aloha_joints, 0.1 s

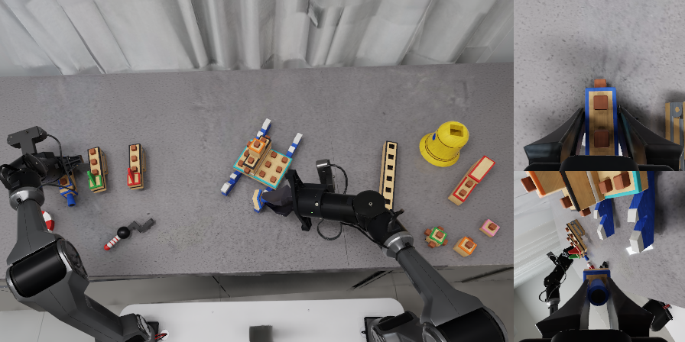R joints 21 79 -49 79 47 12, 278 -25 127, 28 85 -45, -51 -27 -82, 16. L joints 32 107 -83 -10 42 16, 420 524 24, 46 17 -87, 35 -94 0, 32. Camera -6 -8 888, 42 1 -91, -2 -100 -2
[0.554, 1.868, -1.451, -0.167, 0.724, 0.273, 0.32, 0.360, 1.379, -0.862, 1.377, 0.816, 0.213, 0.16]

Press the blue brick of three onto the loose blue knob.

[0.554, 1.851, -1.476, -0.161, 0.757, 0.272, 0.00, 0.355, 1.391, -0.873, 1.361, 0.837, 0.256, 0.00]
